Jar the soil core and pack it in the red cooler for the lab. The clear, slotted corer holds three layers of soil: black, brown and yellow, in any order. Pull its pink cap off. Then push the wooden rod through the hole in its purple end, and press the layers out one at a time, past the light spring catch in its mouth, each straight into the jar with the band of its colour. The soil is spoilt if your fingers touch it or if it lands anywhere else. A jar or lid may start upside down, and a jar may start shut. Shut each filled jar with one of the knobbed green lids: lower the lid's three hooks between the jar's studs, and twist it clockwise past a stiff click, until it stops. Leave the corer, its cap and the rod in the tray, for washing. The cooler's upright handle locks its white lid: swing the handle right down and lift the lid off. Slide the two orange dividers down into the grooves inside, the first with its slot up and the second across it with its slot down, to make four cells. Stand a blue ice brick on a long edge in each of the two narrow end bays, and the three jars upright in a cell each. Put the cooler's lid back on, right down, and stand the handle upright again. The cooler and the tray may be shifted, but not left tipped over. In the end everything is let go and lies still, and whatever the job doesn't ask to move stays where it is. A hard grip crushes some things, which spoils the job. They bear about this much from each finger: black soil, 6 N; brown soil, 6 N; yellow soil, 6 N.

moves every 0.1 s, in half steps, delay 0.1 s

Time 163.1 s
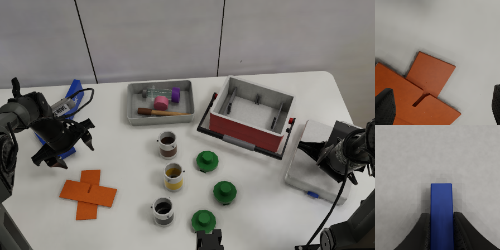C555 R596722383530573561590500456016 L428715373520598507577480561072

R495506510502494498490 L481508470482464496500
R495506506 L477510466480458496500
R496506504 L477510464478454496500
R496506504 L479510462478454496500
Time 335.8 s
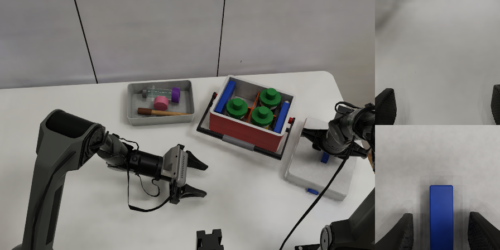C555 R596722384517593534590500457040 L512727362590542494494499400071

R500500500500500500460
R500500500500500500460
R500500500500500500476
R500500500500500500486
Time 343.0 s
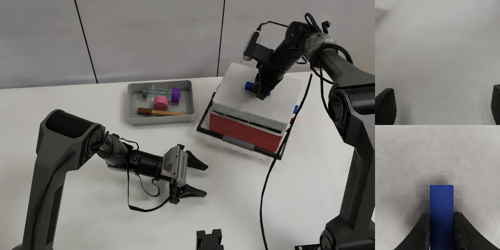C555 R547698419470594519539493592016 L512727362590542494494499400071

R498526496
R501526494
R500522496
R500518496
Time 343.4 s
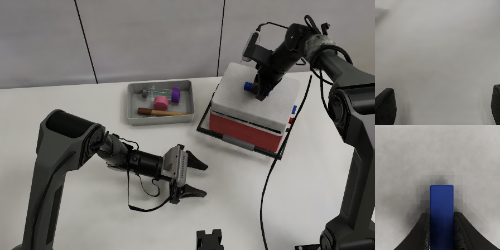C555 R546699419470593520538493592016 L512727362590542494494499400071

R500518496
R501518494
R501518494
R500516496
R500512496
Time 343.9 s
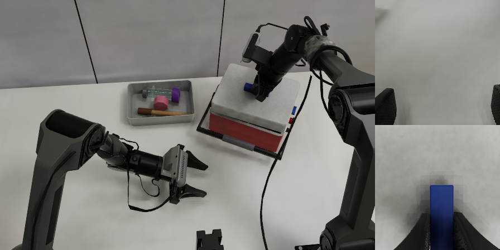C555 R546700419470593519538493592016 L512727362590542494494499400071

R502510498
R502508498
R502508498
R502508498
R502508498
R502506498
R502506498
R502506498
R502506498
R502506498
R500504498
R502504498
R502504498
R500504500
R500504498
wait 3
R492504497
R486504495
R483504492
R477504492
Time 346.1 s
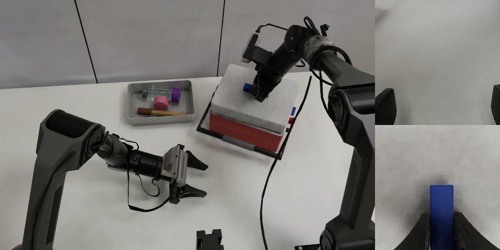C555 R546700418469593519539494592016 L512727362590542494494499400071

R477502492
R479502492
R485502493
R487504493498498500490
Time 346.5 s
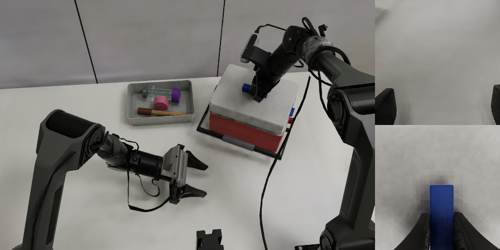C555 R545701418470593519540494591016 L512727362590542494494499400071

R490508495496498504490
R492512495495498508490
R498514498493496509490
R500516498493498509490
R500512498493498505490
R496510498
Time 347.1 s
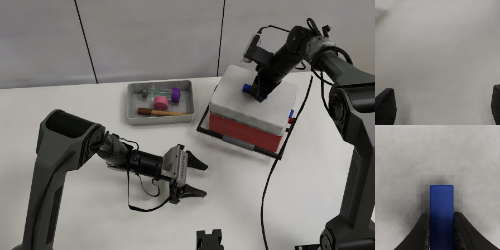C555 R546702419465592518541498591016 L512727362590542494494499400071

R494508497
R494506497
R496506498
R496506498
R496506498
R496506498
R496506498
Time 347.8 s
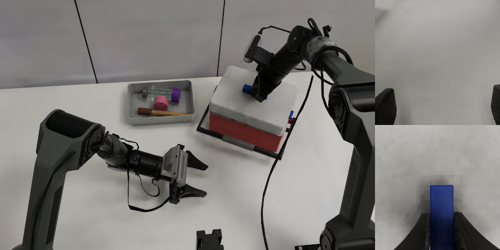C555 R546702418465592516540499591016 L512727362590542494494499400071

R496502498
R496502498500498500521
R496502500500498500521
R496502498500498500516
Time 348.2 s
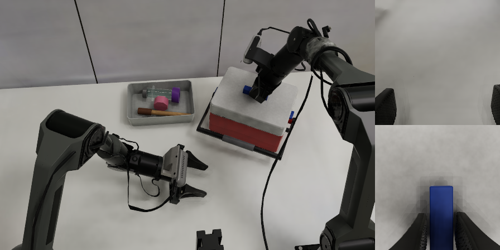C555 R546704418465592515539500592034 L512727362590542494494499400071

R496492500
R498492500
R498492500
R498492500
R498492500
R498494500
R498494500
R498494500
R498494500
R500496500
R500496500
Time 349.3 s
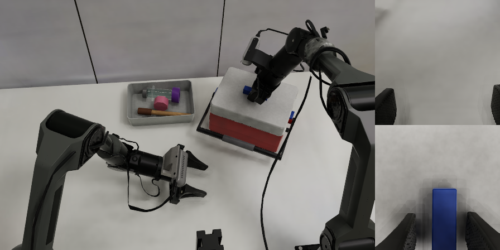C555 R545704418465592515538500592036 L512727362590542494494499400071

R502496500
R502496500
R502496500
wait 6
R498500500500500500508
R498500500500500500508
hold
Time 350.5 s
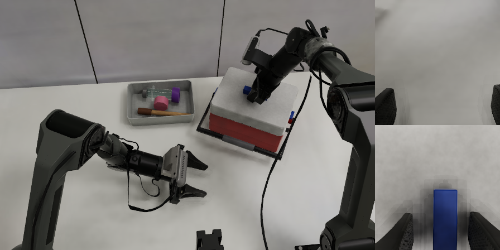C555 R545703418465592515538499592044 L512727362590542494494499400071

hold
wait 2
R509466495
R517434488
R504436462505502490500
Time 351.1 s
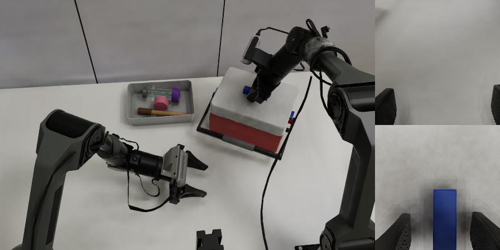C555 R545701418465592516539499592044 L512727362590542494494499400071

R491454443512504481500
R487480443512504479500
R475498441514504475500
R474502439517506473500
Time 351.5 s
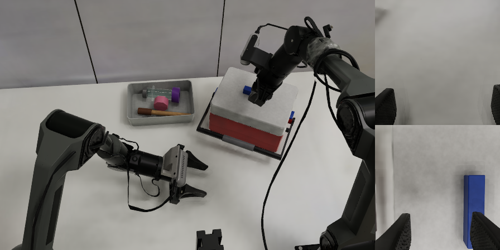C555 R543693407474594520539491591044 L512727362590542494494499400071

R477502444517508473500
R473508443519508474500
R471514441519508472500
R475516449518508476500
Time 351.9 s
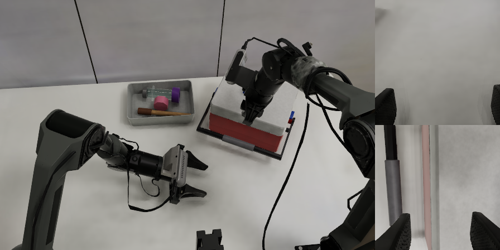C555 R539694396489595528540479589044 L512727362590542494494499400071

R480534460520506476500
R485546470520506476500
R486552477518506476500
R491536489513504485500
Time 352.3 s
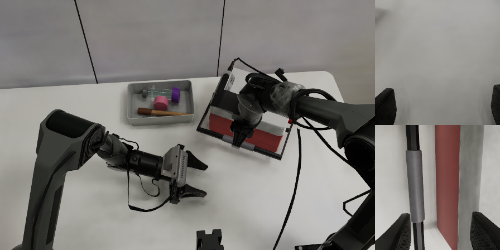C555 R535700387506592538538463585044 L512727362590542494494499400071

R492538497509502487500
R494540499509502487500
R496542500507502487500
R496538498507500489500
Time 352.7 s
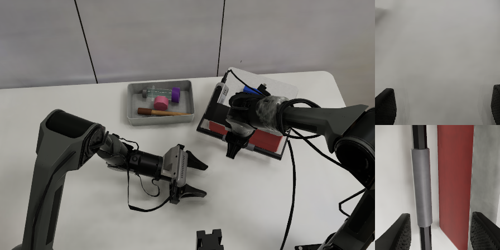C555 R535705386512590542538457582044 L512727362590542494494499400071

R496532500505500490500
R496528500505500490500
R496526500505500490500
R498526498503500490500
